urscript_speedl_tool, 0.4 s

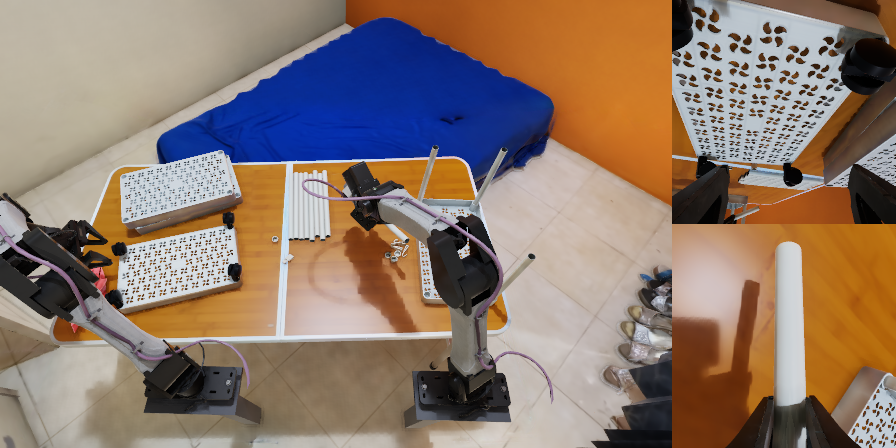R 92 838 573, 11 85 52, 69 -43 57, 15. L -582 797 428, 43 87 24, -47 -1 88, 61. Camera 947, -1 85 53, 100 1 0

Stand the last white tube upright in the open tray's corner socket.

speedl(in_tool([-0.129, -0.006, -0.068, 0.09, -0.22, -0.68]), a=5) # right
rq_move(255) # right
speedl(in_tool([0.000, 0.000, 0.000, 0.00, 0.00, 0.00]), a=5) # left
rq_move(80) # left
